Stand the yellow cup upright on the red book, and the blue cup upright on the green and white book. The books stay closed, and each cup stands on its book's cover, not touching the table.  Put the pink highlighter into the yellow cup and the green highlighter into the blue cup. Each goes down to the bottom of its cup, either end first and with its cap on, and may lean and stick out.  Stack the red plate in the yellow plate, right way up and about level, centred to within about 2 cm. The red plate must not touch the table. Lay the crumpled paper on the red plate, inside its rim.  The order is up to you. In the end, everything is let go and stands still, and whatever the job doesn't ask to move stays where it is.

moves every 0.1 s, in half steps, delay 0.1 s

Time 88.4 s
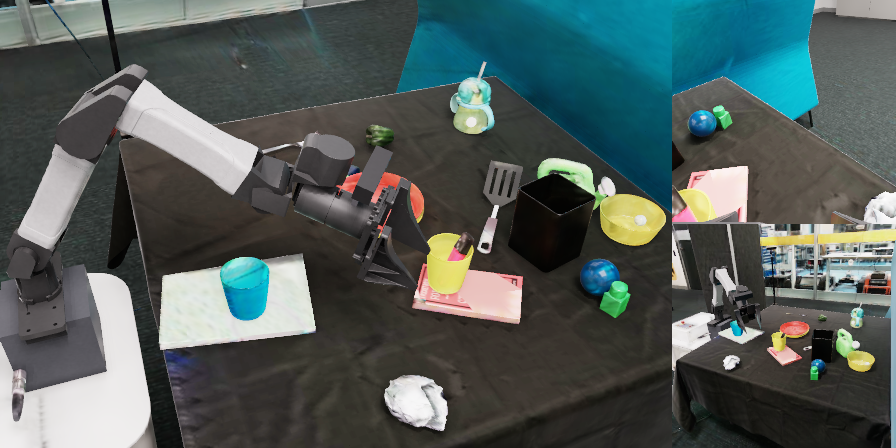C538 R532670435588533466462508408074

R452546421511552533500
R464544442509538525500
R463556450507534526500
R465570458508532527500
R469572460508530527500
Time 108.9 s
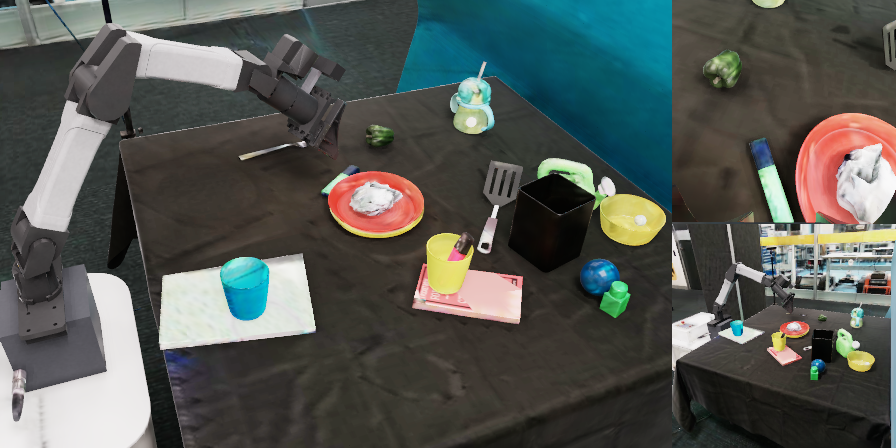C538 R497683540563570532557487419049

R500544525489494509500
R502542520490496508500
R503542519490496508500
R503544519490496508500
R501546522490496508500
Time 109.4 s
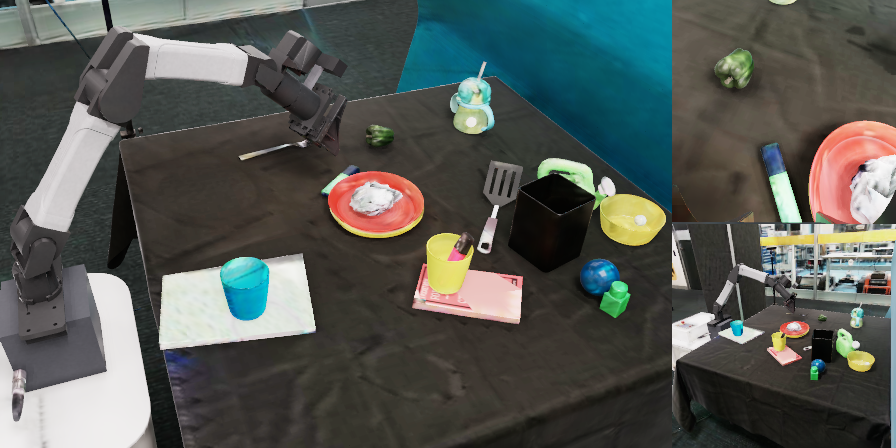C538 R498683544562572533559486421049

R498546517490498508500
R499546510490498508500
R498544505492500507500
R502544504492500507500
R502544504492500507500
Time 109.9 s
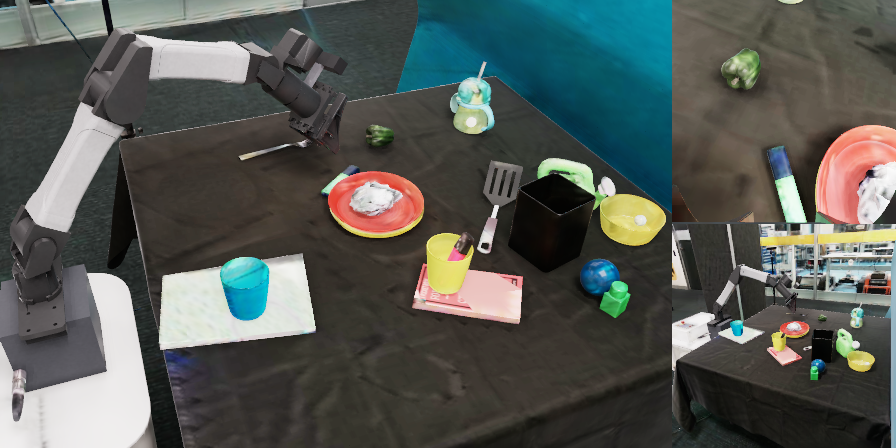C538 R498683546561572533560485422049

R502542504494500506500
R499540503494500506500
R498528501496500505500
R498512501
hold
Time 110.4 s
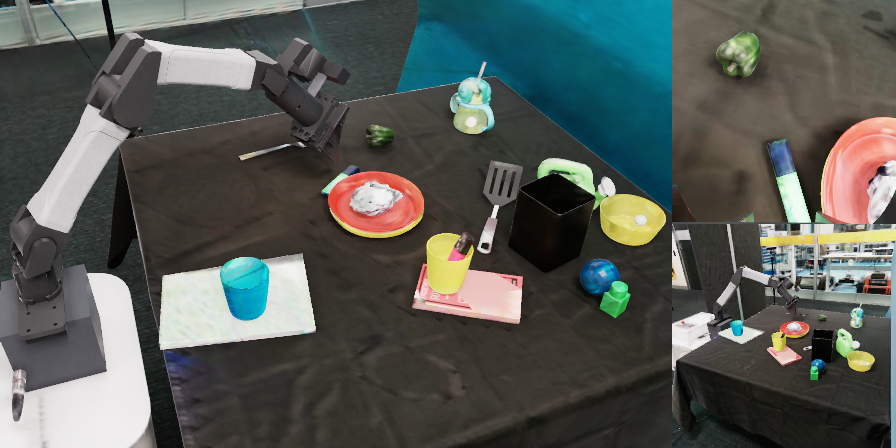C538 R497690545558576530561484422049

R504488503
R504488503
R504490503
R503492501
R503494501
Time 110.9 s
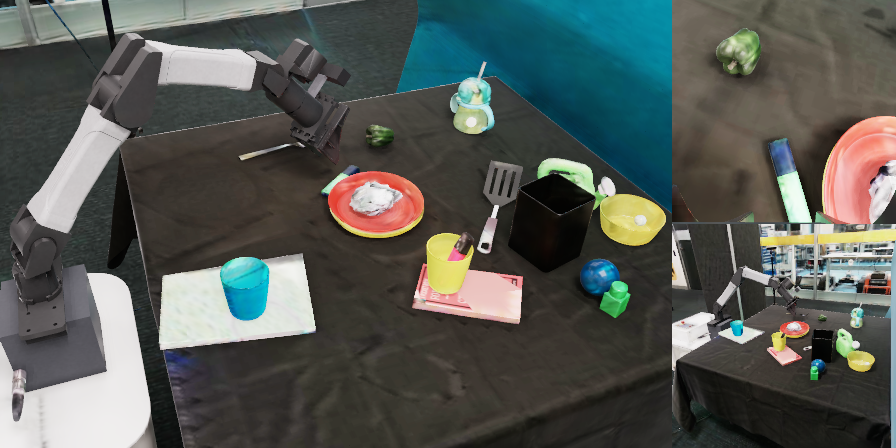C538 R497689546558575530561484422049

R503494501
R501494502
R501494502
R503494501
R501494502
R501494502
R501494502
R501494502
R501494502
R501496502
R501496502
R512508509
R522520515
R531534524
R534564525
R529588520493500508500
R521594513490500510500
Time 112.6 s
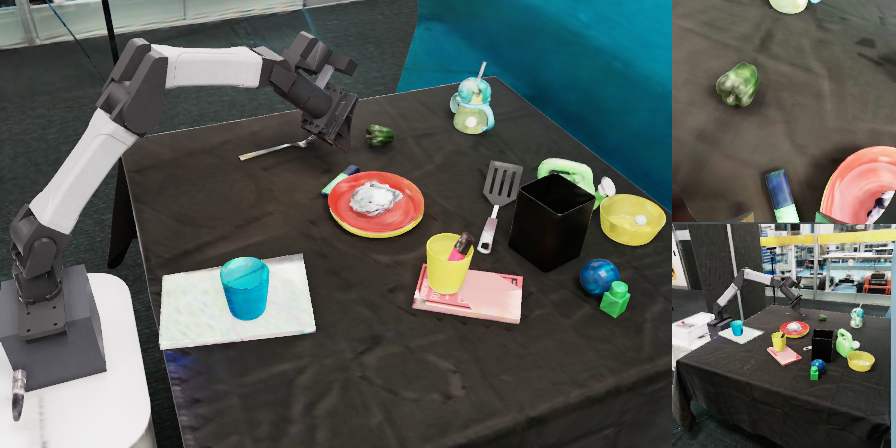C538 R504687551562571533560484421049

R509580504491500512500
R504564500491500509500
R503556501493500508500
R502550499493500508500
R501556497491500509500
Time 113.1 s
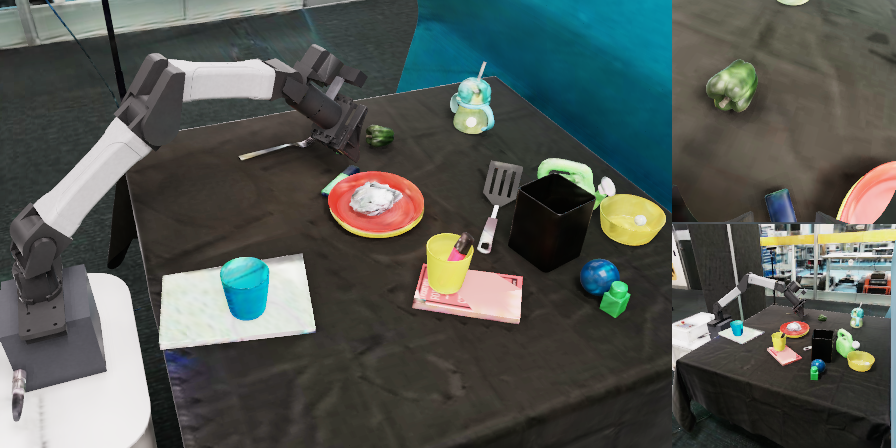C538 R509693554562571533560484421049

R497564495491500512500
R494566494491500512500
R494568494491500512500
R493568492491500512500
R497566495491500512500
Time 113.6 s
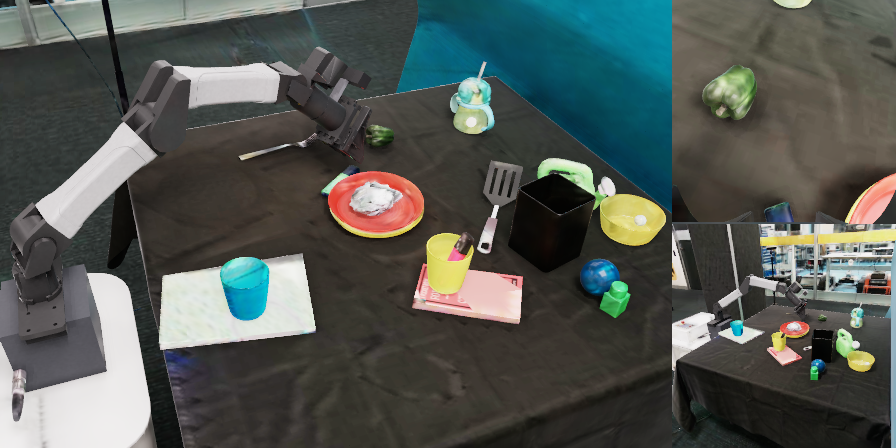C538 R511696556563570533560484421049

R493560492491500512500
R491556491491500512500
R486554487491500512500
R486552487491500512500
R487552489491500509500
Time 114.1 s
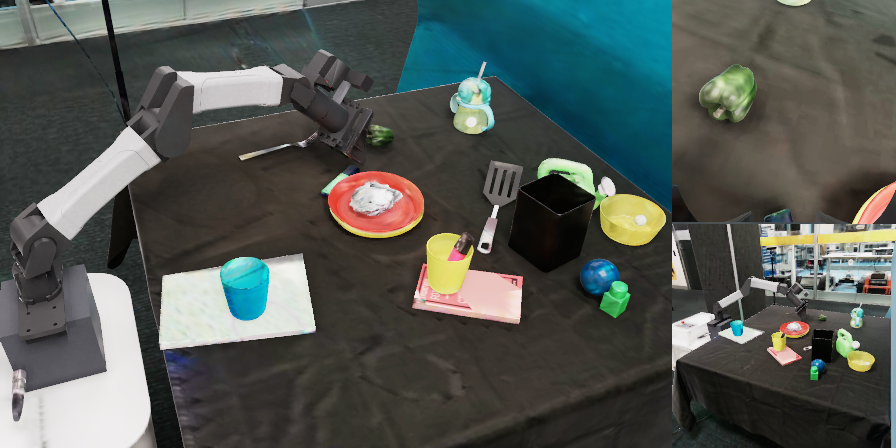C538 R512697557562571533560484421049

R487552489492500511500
R489548488491500509500
R490544490491500509500
R491528491495500507500
R495508496
